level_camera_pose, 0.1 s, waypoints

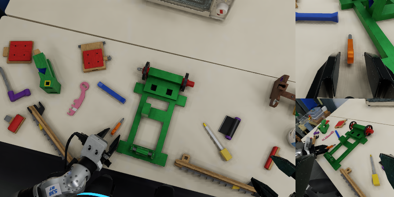R 241 589 7, -68 25 69, 71 46 53, 81. L -99 790 108, 49 42 76, 84 0 -54, 32. Camera 808, 0 97 26, 100 0 0
R560647252432525569571546553081 L475697277549542576584500446032

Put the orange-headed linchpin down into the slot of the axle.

R560647252433525570572546552082 L475698277549542576584500445032
